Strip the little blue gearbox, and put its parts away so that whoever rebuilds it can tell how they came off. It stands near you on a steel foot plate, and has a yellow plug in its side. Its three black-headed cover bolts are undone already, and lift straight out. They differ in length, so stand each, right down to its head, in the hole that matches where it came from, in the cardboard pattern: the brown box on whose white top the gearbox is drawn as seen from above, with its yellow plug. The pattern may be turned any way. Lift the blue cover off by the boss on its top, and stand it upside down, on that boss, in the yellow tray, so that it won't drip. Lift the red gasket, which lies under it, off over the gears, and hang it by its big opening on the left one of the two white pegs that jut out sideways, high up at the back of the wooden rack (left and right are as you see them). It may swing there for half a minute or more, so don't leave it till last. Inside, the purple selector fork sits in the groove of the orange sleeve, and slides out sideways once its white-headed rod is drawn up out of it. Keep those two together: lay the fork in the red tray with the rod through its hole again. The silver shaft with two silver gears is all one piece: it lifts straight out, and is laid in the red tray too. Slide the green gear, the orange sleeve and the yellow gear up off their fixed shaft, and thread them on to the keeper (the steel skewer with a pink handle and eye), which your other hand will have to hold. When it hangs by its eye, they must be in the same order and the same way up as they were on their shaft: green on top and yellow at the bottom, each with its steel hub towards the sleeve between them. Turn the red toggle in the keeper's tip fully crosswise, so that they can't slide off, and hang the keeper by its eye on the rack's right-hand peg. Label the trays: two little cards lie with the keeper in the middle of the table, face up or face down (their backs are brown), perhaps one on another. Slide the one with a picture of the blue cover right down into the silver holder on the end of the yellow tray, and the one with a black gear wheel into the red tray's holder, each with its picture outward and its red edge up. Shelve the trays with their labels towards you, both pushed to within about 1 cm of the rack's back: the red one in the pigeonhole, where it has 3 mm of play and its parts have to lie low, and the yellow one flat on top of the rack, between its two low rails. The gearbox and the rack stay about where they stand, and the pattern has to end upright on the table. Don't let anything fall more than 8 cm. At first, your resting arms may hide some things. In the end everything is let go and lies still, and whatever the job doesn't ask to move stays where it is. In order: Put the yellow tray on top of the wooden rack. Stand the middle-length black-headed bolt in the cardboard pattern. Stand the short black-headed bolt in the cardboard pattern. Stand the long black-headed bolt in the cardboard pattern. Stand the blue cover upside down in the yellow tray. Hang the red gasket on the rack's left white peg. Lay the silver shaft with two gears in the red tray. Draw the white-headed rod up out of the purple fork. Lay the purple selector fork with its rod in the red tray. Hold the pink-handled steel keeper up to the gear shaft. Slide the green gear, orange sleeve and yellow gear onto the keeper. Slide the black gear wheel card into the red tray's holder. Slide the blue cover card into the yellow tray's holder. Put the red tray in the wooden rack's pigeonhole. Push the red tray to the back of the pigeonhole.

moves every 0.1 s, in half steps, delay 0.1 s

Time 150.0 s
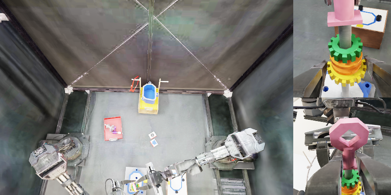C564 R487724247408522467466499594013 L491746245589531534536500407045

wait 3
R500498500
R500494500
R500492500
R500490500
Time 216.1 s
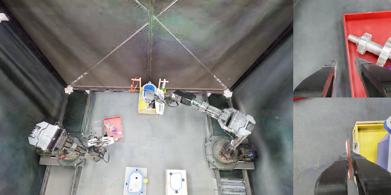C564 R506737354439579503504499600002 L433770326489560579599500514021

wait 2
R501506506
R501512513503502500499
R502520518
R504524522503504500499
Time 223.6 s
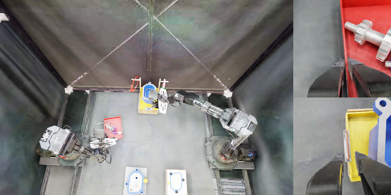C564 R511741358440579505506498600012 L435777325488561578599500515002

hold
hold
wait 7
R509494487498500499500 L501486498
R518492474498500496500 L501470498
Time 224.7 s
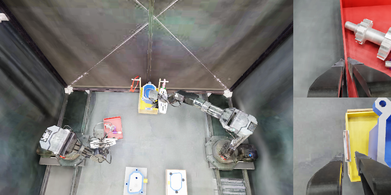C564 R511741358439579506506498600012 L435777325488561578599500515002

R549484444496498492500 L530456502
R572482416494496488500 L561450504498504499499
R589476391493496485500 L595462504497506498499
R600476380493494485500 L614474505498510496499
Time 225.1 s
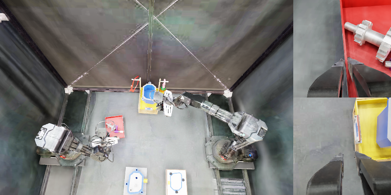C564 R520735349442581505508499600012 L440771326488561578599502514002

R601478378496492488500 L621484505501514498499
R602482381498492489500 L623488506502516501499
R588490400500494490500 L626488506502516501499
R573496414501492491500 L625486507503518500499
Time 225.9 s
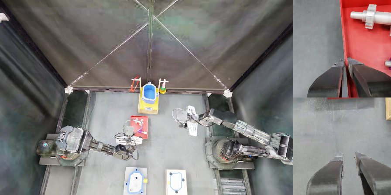C564 R545723321444583504503497600012 L480770328500561579600505497002

R503528492496498492500 L567496533502506497499
R502526494496498492500 L550496526
R502526494496498492500 L532490513
R501526496496498492500 L525488503
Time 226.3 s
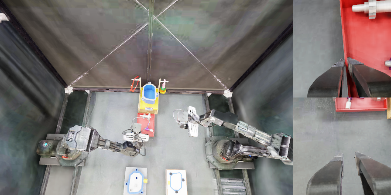C564 R546723320445583504503497600012 L488771333501560580600505495002

R501522496497498493500 L520486499
R501516498 L520486497
R501506498 L518486498
R501504498 L517486497
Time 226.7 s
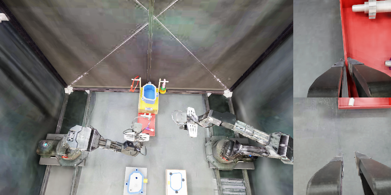C564 R546726320447585503502498600012 L489771333501560580600505494002

L511488498
L508490499
L507492497
L504494498
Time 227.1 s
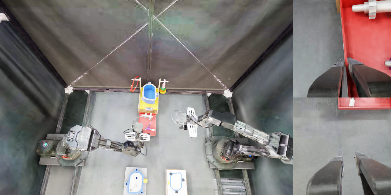C564 R546726320447585503502498600012 L491771333503560580600504493002

L503496500
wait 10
L501498506
L499500512
L500502514
L498504520499500502499
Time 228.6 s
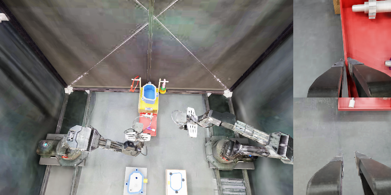C564 R546726320447585503502498600012 L492770333504560580600504492002

L496504517
L494502513
L495502507
L495502507
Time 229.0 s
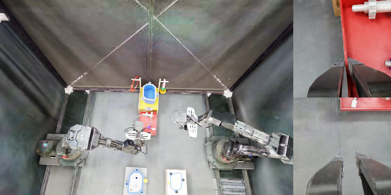C564 R546726320447585503502498600012 L492770335504560580600504492002

L495502507
L495502507
L495502504
L495502504
hold
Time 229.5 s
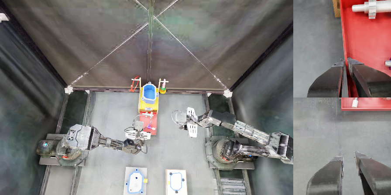C564 R546726320447585503502498600012 L492770336504561580600504492002

L497502500
L496502502
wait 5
L497500500
hold
hold
hold
L498500503
L498500506
L500500510
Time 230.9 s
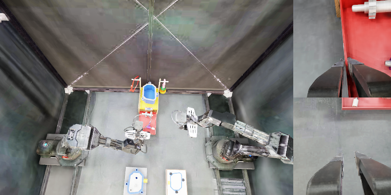C564 R546726320447585503502498600012 L491770336503561579600504492002

L502502511
L501500513
L500502514
L501502516
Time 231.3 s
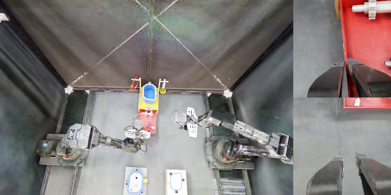C564 R546726320447585503502498600012 L491770338504561579600504493002

L501502516
L501502513
L501502516
L501502516
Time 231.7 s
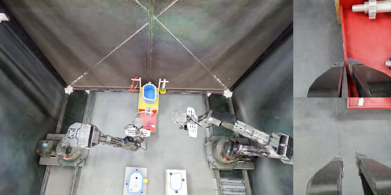C564 R546726320447585503502498600012 L491770340503561579600504493002

L502502514
L501504508
L502504504
L502504501
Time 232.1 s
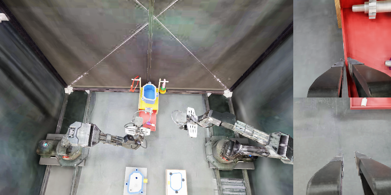C564 R546726320447585503502498600012 L491770342503561579600504493002

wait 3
L502502514
L504504530
L503506548
L504506559
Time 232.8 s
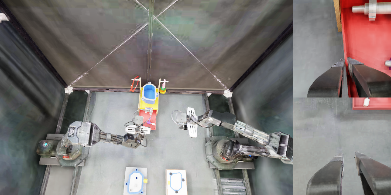C564 R546726320447585503502498600012 L491770345504561579600504492002

L507508563
L508510565
L506512551
L505510538
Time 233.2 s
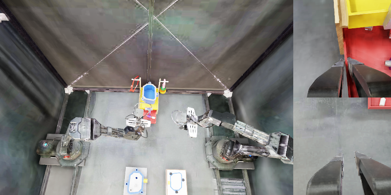C564 R546726320447585503502498600012 L492770356504561579600503493002

L505510521
L504512508
L503510502
L504510498
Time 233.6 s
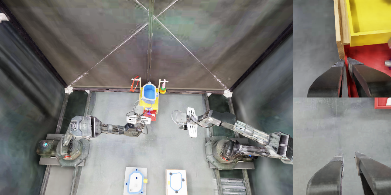C564 R546726320447585503502498600012 L492771359504561579600503493002

L504510498
L502512501
L503508500
L500508500
L500508500
L500508500
L500506500
L500506500
L498506499
L498506499499500502517
L497506500499500502517
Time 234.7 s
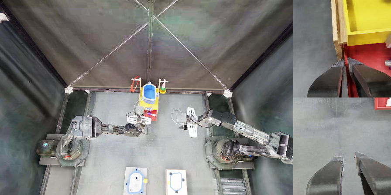C564 R546726320447585503502498600012 L493771359504561579600503493004

L499504502500500500512
hold
hold
hold
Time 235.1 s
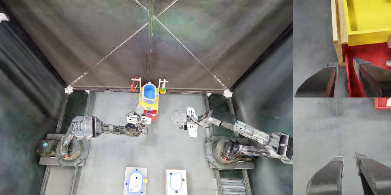C564 R546726320447585503502498600012 L493772360504561579600504492017

hold
L500484490
L501466481
L497456452
L501446422
L500462397
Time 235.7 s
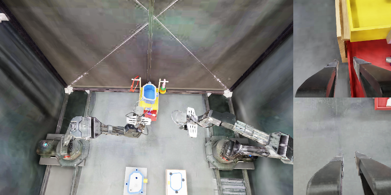C564 R546726320447585503502498600012 L492769356502561579600505494017

L494482388
L491492413
L491492437
L492474470501500496540
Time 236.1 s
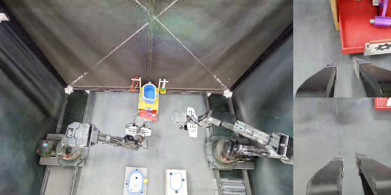C564 R546726320447585503502498600012 L492767339504560580600505492017

L495460487499500492540
L506430492500500483540
L515410489502500477524
L544468480510500490512
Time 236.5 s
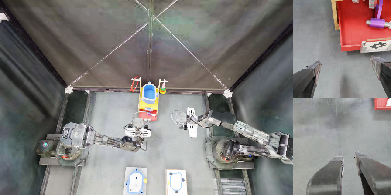C564 R546726320447585503502498600012 L492761338506560580600500493066

L574534469517500504500
L569580482516500512500
L554588499512500511500
L530558516508500506500
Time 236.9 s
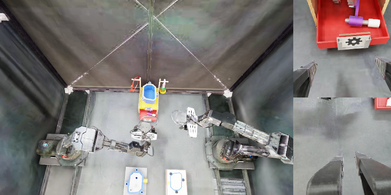C564 R546726320447585503502498600012 L503766335505554584600502492073

L513528524
L505506518
L503500510
L503498502
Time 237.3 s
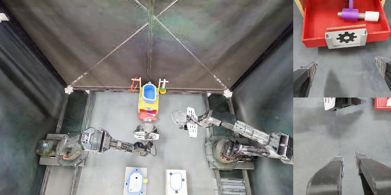C564 R546726320447585503502498600012 L505773337504552586600504492073

L504498498
L503496500
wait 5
L502500511
L504500525
L503502541
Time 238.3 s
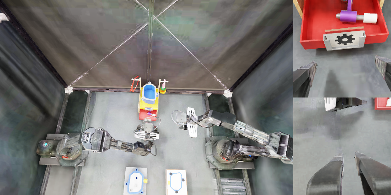C564 R546726320447585503502498600012 L506772338505551586600503492073

L500502552
L501502554
L504502554
L502504556
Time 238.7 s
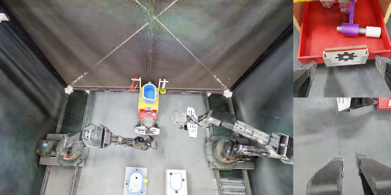C564 R546726320447585503502498600012 L506772346505552585600502493073

L500504559
L499504553
L499502543
L499502526
